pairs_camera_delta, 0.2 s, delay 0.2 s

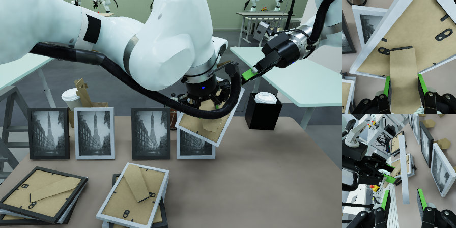R 228 -109 611, -85 53 6, 14 12 98, 51. L 109 -9 577, 28 55 79, 95 -29 -14, 48. Camera 565, 0 -84 -54

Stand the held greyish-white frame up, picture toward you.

R: position x=-36 y=+24 z=+5 rotation rx=+2.3 ry=-0.6 rz=+0.2 grip=-3 | L: grip=-40
